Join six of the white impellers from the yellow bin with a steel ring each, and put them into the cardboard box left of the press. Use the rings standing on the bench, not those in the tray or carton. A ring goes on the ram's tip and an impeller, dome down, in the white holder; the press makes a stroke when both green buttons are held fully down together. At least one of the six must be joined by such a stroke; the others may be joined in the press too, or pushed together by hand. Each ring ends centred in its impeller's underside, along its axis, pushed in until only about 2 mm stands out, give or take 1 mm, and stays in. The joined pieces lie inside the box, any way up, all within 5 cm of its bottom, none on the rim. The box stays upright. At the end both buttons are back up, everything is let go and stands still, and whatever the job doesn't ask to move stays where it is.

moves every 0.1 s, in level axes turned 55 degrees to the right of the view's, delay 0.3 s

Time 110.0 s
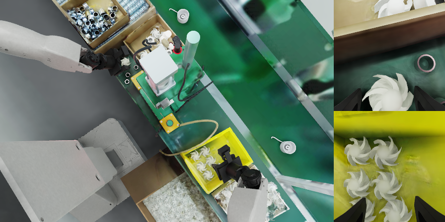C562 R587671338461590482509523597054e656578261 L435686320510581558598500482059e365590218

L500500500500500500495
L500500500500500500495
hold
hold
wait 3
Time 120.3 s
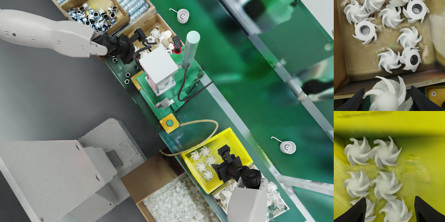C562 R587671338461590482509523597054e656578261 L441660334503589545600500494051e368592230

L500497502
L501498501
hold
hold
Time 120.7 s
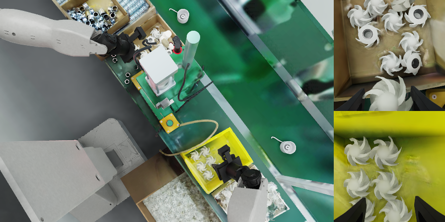C562 R587671338461590482509523597054e656578260 L440659336503589546600500495051e369593231

hold
R499506495506498499508 L501504512501497500490
R498513490511496499508 L502509523502494500490
R495518483513493499505 L504517538503490500490
R497523480513494498500 L508523545503489499490
R496522486509496498500 L508533539502491499490
R495520491504497500500e499513492 L508540527501495499490
R498516498e496513496 L506541510e517517509
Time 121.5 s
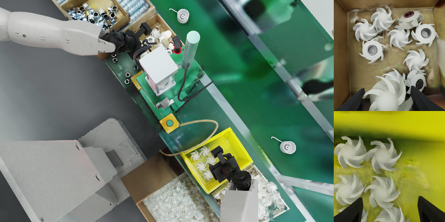C562 R585676336463593496504506600061e658579257 L439662346498587549600500504051e374599235

R498516497 L502538501
R499514494 L499525500
R500511493 L499517501
R499508493498500499460 L500510501
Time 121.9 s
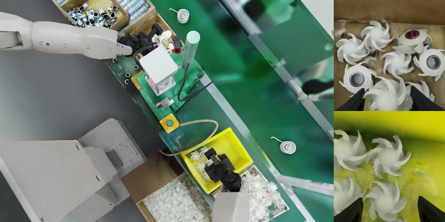C562 R584682335463593502501498600061e658581254 L442676355495586550599499511051e383609241

R500505494499500499460 L502510498
R500504496499500500460 L500507498499500500514
R500503496499500500460 L499504499499500500511
R500503496499500500460 L501503499499500500510
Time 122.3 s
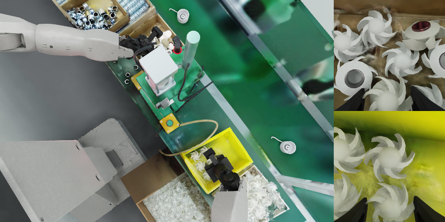C562 R584684334464593502501498600051e658583254 L441681356495586551599500511051e384611241

R500503496 L501503499
R500503496 L501503498
R500503496 L501504498
R501487497 L499486499
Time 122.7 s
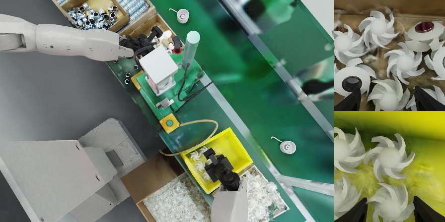C562 R584684334464593502501498600051e658583254 L440681356494586551599500512060e384611241

R502470498 L497469499
R496452500501508504490 L499456493
R492441504503518507490 L496445492
R489448504504520508490 L497460473502503501500
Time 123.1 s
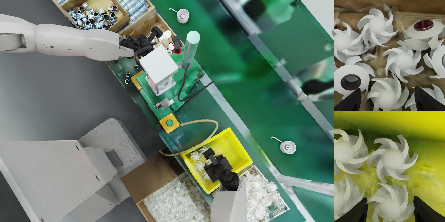C562 R584683332464593500501500600051e659582253 L442680355495587549599499511060e384610241

R490459499503517508490 L500479453501506501500
R493476496501512505490 L500496433499505500500
R495483497501508503490 L503505422498503498500
R496486503502506502490 L508508424499498495474
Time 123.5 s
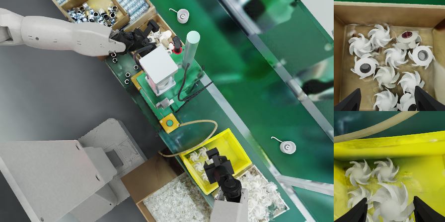C562 R580663333456589512523498597051e664576246 L442661350496585552600499509060e377602237

R497487504502504502490 L511512428499494492474
R499492504 L512514441499493492486
R501494504 L511515451499494493500
R501494505 L507516473499496496500
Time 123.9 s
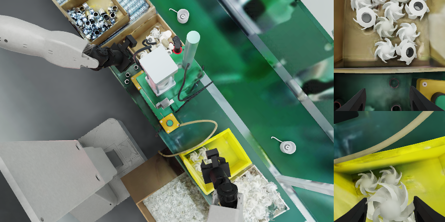C562 R577659331454587517533500594051e666574242 L444661324500585553599494509040e367591224

R500494505 L503520490
R500494505 L501517502
R500494505 L501512505
R500495504 L501507503
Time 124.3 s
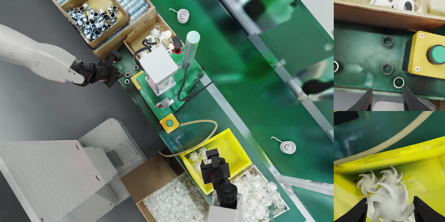C562 R577659331454587517534500594051e666574242 L448668307503586551598486516034e364588217

R501497503 L501505502
R500498501 L500503501
R500499501 L501502501
hold
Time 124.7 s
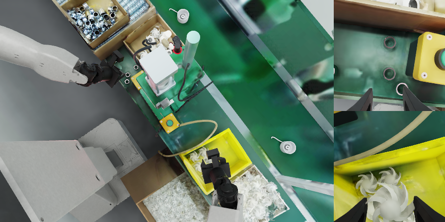C562 R577658331454587518534499594051e666574242 L448672309503586552598486517034e366591217

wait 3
L502511504
L502522509
L503527510
L504526510
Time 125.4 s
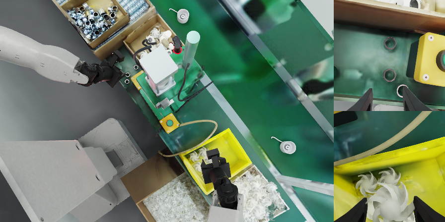C562 R577658331454587518535499594051e666574242 L448673310503585552598486517034e366592217

L504519507
L503514505
L502509502
L501506501
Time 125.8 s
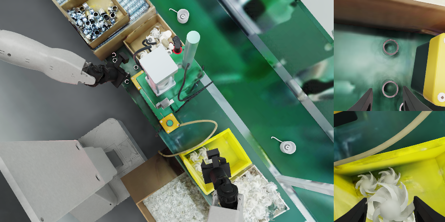C562 R577657331454587518535499594051e666574242 L448682313503586552598486517034e370598218

L500503501501500500467
L500501500500500500467
L500500500500500500479
L499500500500500500480
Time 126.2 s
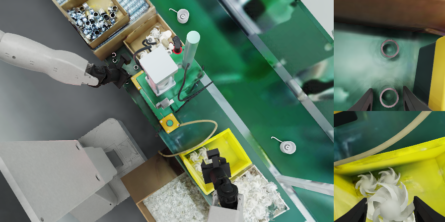C562 R577657331454587518535499594051e666574242 L449686314503585552598486517028e371601218

L499500500500500500480
L491495494500499502490
L483491488499500504490
R489500491 L477492488499500508490
R477500483 L474496489498500511490
R458499468500500502490 L483501494499500508490
R447500458 L491506495499500504490
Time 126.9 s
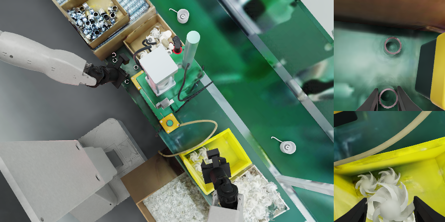C562 R577657331454587518535499594051e666574242 L446684312501585552598489516021e370599217

R440501450498500503490 L496507497
R439500450498500503490 L498506498
R440501450499500503490 L499504499
R439500452 L500502498
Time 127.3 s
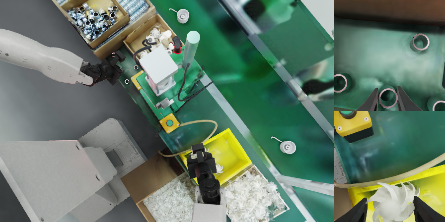C562 R562656321454586521537497593051e665577242 L440684310493586551599498517021e368596217

R433502459499500502490 L500501499500500501515
R428503467 L500501499500500501515
R422503480499500502490e454546538 L501501499499500500513
R418504488e445546545
